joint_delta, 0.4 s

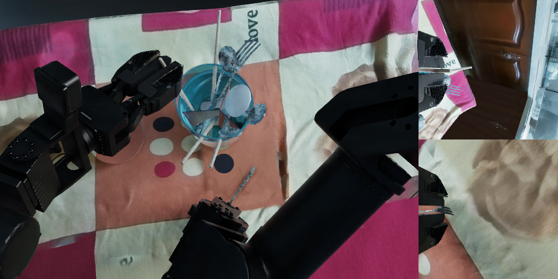R joints -71 -2 129 -111 9 74 53, 260 -3 17, 20 -16 -97, 63 78 0, 11. L joints 1 33 -16 -120 36 33 -17, 465 56 224, 62 -72 -33, -69 -69 20, 7. Camera 167 37 903, 26 -4 -97, -14 -99 0

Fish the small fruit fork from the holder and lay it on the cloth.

R483489488441553534570517 L557538553456529496492522
